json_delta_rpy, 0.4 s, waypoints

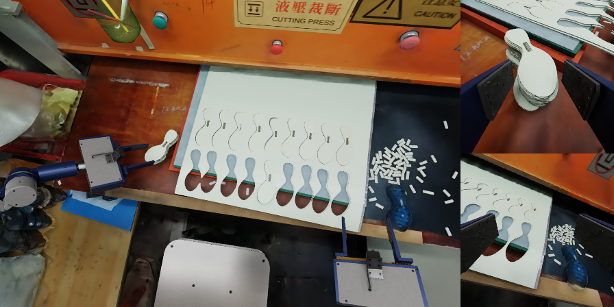R 393 -403 174, 94 -1 -34, 10 -94 33, 86. L 517 214 70, 42 -71 -56, -85 -52 1, 53. Camera 372 -119 776, 25 10 -96, 14 -99 -6

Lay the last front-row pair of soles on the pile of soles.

{"right": {"position": {"x": 0.0, "y": -0.2, "z": -0.1}}, "left": {"position": {"x": -18.3, "y": -56.3, "z": 33.6}, "rotation": {"roll": 1.2, "pitch": 1.2, "yaw": 4.2}, "grip": 0.60}}
